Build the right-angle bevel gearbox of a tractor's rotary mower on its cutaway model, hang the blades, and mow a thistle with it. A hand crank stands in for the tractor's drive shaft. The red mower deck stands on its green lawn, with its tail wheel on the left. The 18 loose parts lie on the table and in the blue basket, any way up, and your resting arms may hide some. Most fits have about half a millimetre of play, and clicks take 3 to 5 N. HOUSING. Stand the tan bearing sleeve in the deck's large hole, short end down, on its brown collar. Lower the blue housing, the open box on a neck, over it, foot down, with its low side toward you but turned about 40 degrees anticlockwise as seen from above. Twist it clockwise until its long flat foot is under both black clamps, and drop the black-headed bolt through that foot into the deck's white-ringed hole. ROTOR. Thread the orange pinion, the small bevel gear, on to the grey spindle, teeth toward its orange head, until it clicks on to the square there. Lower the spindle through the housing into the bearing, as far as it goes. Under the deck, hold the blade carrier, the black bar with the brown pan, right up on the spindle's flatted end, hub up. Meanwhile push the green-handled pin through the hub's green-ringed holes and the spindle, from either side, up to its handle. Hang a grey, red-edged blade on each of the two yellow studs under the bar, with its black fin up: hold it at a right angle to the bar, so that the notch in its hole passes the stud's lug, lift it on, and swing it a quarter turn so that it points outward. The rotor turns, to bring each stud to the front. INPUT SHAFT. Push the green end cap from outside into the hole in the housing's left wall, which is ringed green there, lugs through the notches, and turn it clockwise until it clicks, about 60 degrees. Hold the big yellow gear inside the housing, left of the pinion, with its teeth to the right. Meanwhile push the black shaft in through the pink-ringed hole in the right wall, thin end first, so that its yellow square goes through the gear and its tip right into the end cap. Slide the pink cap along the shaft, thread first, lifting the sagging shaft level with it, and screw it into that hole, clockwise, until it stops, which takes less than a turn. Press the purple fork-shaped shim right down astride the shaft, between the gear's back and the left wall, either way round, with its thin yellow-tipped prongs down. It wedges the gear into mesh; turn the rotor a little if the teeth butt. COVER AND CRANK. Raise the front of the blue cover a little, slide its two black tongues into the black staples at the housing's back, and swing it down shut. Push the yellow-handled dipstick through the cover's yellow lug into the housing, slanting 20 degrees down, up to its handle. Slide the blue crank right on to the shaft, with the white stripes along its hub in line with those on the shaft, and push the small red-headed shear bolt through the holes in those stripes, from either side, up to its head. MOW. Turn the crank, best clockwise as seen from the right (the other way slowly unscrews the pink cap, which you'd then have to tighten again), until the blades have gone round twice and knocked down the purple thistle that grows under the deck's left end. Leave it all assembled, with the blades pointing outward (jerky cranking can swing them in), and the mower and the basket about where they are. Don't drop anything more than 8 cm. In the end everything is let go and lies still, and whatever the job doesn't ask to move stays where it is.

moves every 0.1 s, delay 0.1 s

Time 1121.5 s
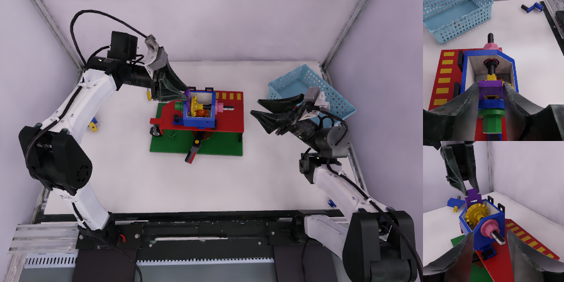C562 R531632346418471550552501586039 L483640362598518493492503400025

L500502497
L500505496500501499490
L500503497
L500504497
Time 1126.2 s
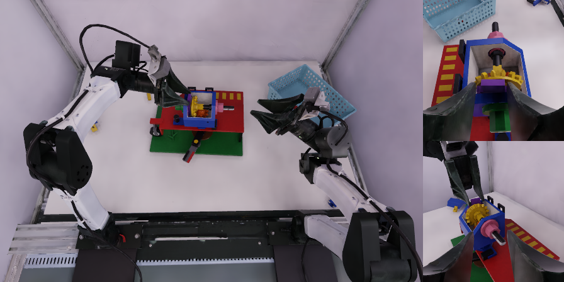C562 R531632346418471550552501586039 L483647364598518494492506400034

L490488498
L494490495
L497490494
L498489495
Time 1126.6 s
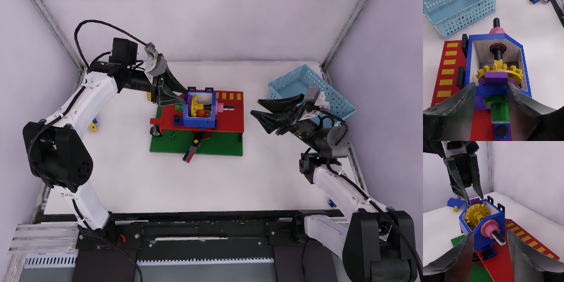C562 R531632346418471550552501586039 L481646364598519494493504400034

L498489496
L498489497
L498489498
L499490498
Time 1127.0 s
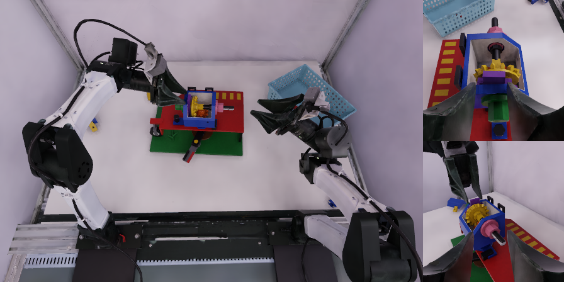C562 R531632346418471550552501586039 L480646364598519494494503400034

L500492497
L501494497
L501495497
L501495498
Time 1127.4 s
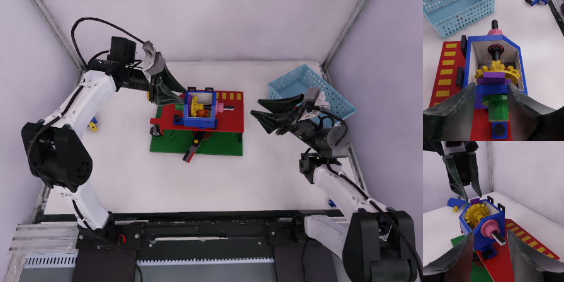C562 R531632346418471550552501586039 L480645364598518494493503400034

L501496499
L501497499
L500497499
L500497499
L500497499
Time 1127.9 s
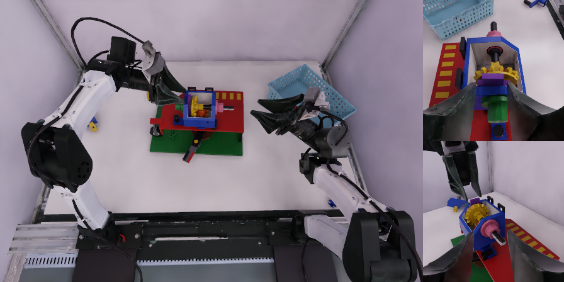C562 R531632346418471550552501586039 L480644363598518493493503400034

L500498500
hold
hold
hold
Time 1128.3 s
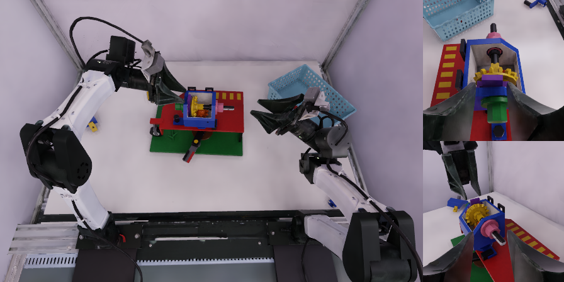C562 R531632346418471550552501586039 L480643363598517494493504400034

hold
L493490500498499501509
L484480499497497502509
L472471498496489504507
L462473496493482505500
L459476493490476505500
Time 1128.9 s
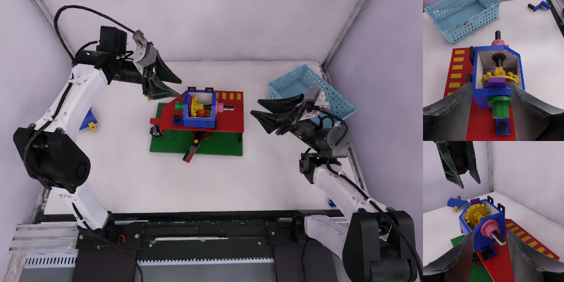C562 R531632346418471550552501586039 L474633363598518500499506400042

L460474493490472505500
L464485505490471504500
L465499518489469503500
L464516532488468503500
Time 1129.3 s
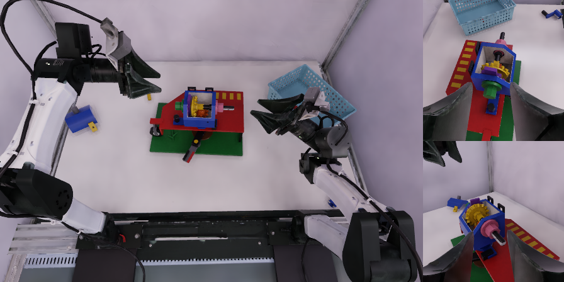C562 R531632346418471550552501586039 L463621358596519521521504402042

L462528541487467503500
L460532545489467503500
L459532545491468504500
L468525536494474503500
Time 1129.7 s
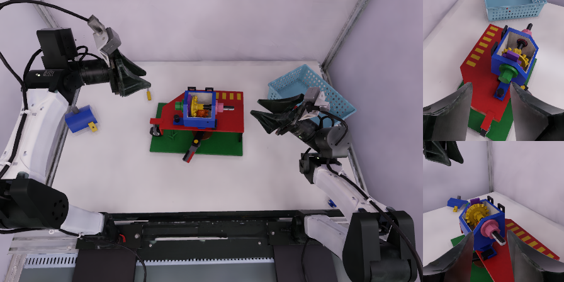C562 R531632346418471550552501586039 L453627366587524543545494411042

L467524534495475503500
L465527534495474503500
L466527532496476503500
L462529533496474503500
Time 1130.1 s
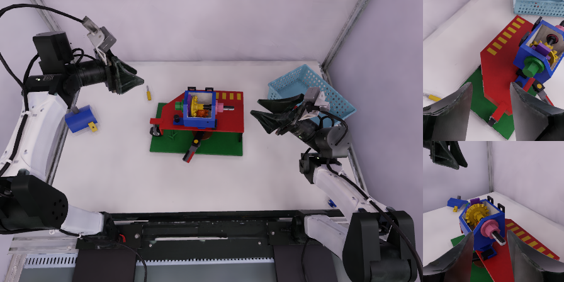C562 R531632346418471550552501586039 L445632372577528557561491422042

L460530533496474503500
L461530531496475503500
L458533531496474503500
L456536531496474503500
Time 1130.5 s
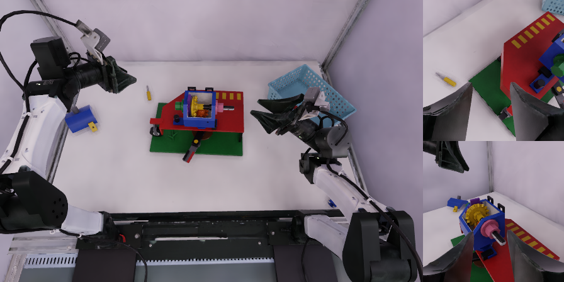C562 R531632346418471550552501586039 L437637378565531569575491434042

L457537530496475502500
L454539530495474502500
L453542530495473503500
L454544528494474503500
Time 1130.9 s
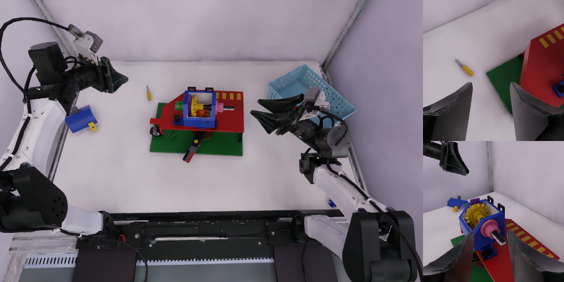C562 R531632346418471550552501586039 L427643382551534579586491449042

L452547525494474503500
L450546522495473503500
L450545520495474503500
L448545518495473503500
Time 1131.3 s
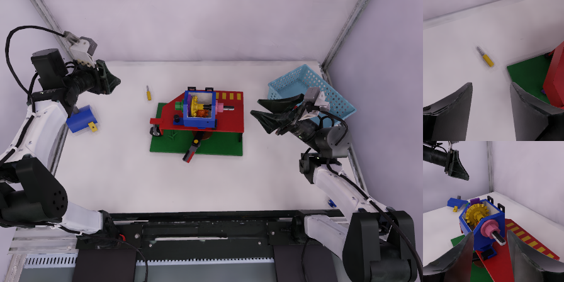C562 R531632346418471550552501586039 L416652386534539585594490467042

L447544516496473503500
L449543513496474503500
L448543510496473503500
L447542508497473503500
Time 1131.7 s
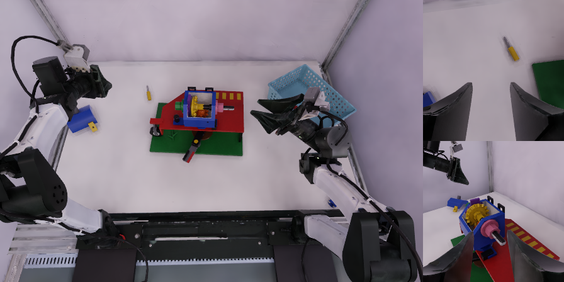C562 R531632346418471550552501586039 L405660388517543588598491485042

L449540506497474503500
L448541502497473503500
L447541500498472503500
L450539498498473503500
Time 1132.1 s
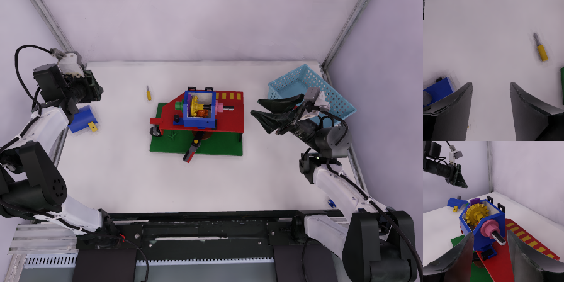C562 R531632346418471550552501586039 L394668388500546589600493504042

L449539495498473504500
L449537493498473504500
L453534491499475504500
L457532490499476503500
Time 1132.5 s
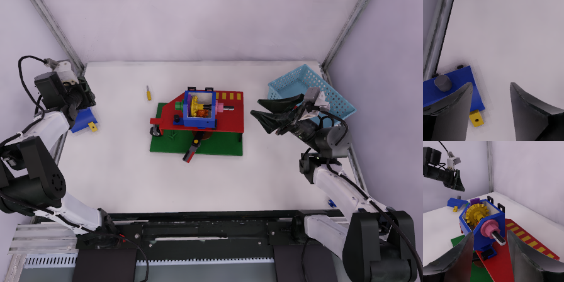C562 R531632346418471550552501586039 L383676385482548586597496523042

L462528490499478503500
L467526491499481503500
L470524491500483503500
L475522492500486502500
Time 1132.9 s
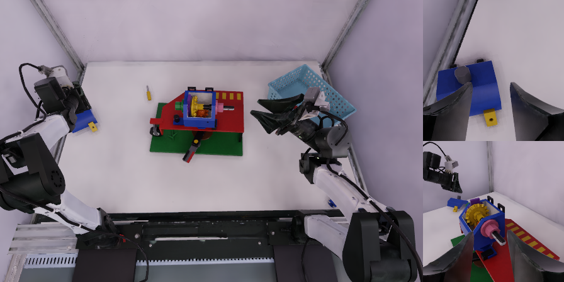C562 R531632346418471550552501586039 L376679383471548582594498535042

L478521492499487502500
L480520493499487502500
L480520492499487502500
L480522491499487502500
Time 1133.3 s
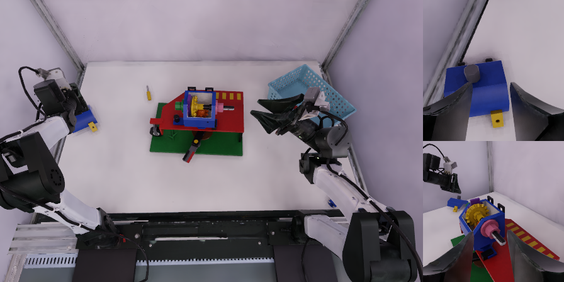C562 R531632346418471550552501586039 L373680382466548581592498539042

L480523490499488502500
L481522491499488502500
L484520492499490501500
L486518494499491501500
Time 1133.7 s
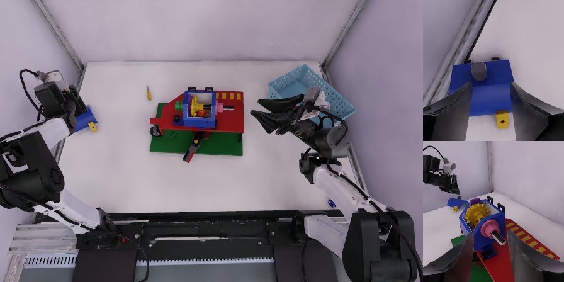C562 R531632346418471550552501586039 L371682381463548579590499543042

L487517494499492501500
L488517494499492501500
L488517495499492501500
L489517495499492501500
L490516495499493501500
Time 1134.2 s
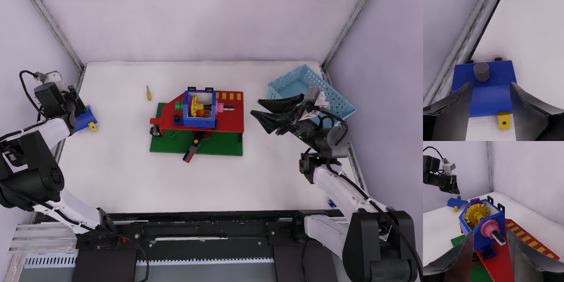C562 R531632346418471550552501586039 L370684381461548578589499545042

L492509496499495501500
L494500499501497501500
L497494501
L499495502
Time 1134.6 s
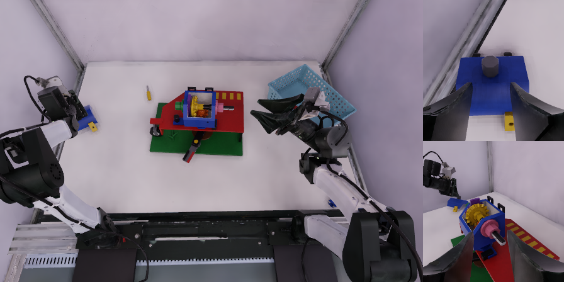C562 R531632346418471550552501586039 L368687379456549576587500550042

L501497501
L502498501
L502499501
L502498501
L502499501
L502499501
L501499500
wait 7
L497502509501500501500
L494505517502500501500
L493505518
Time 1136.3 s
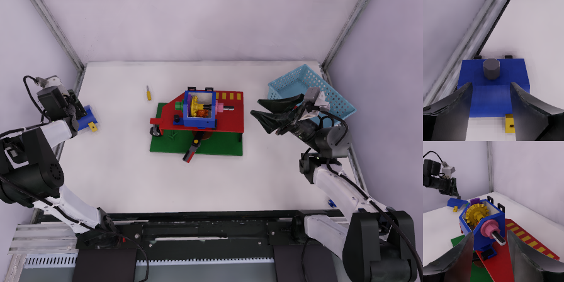C562 R531632346418471550552501586039 L368687380456548576587500550042

L492510518
L494512514
L494511513
L494509513
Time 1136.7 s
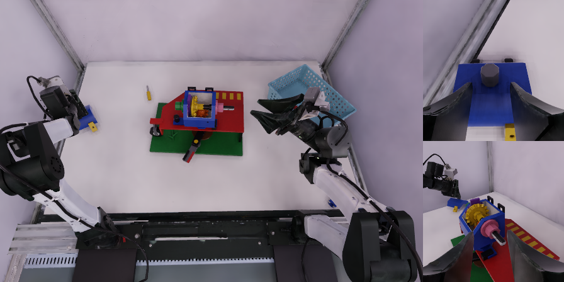C562 R531632346418471550552501586039 L367692382456549575587500550042

L494507513502500501500
L494503512
L494504511
L494506510
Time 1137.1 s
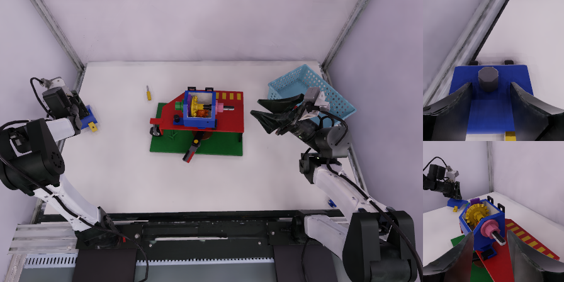C562 R531632346418471550552501586039 L366694384456549575587500550042

L493507510
L494507509
L495505507
L496504505
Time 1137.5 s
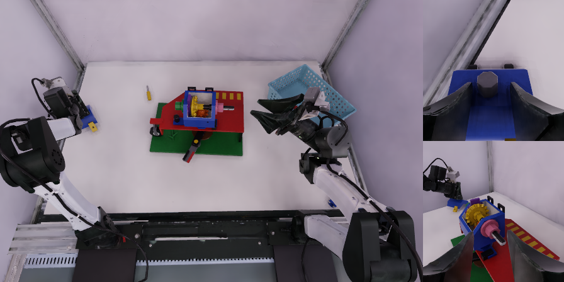C562 R531632346418471550552501586039 L365695385456548576587500550042

L496504504
L496504504
L496504504
L496504504
L498503502
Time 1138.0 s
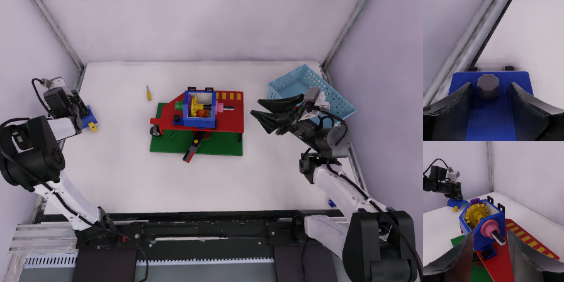C562 R531632346418471550552501586039 L364695386456547576586500550042

L499502501
hold
hold
L501501500499500500460
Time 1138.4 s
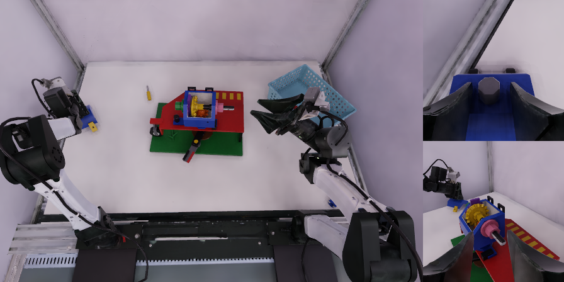C562 R531632346418471550552501586039 L364695387456547576586500550042

L501501500499500500460
L501501499499500500471
L501501499499500500479
L501501499499500500479
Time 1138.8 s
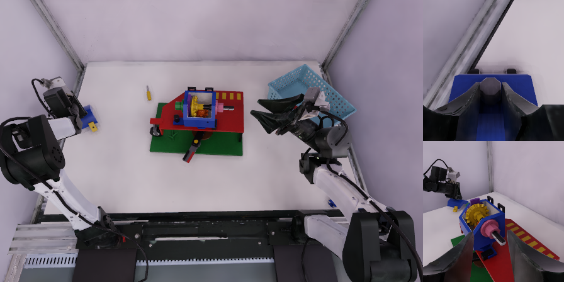C562 R531632346418471550552501586039 L364695387456547576586500550022

L501501499499500500479
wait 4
L501492499
L502484498498500500490
L502476499
L501468499500500500490
L500463499
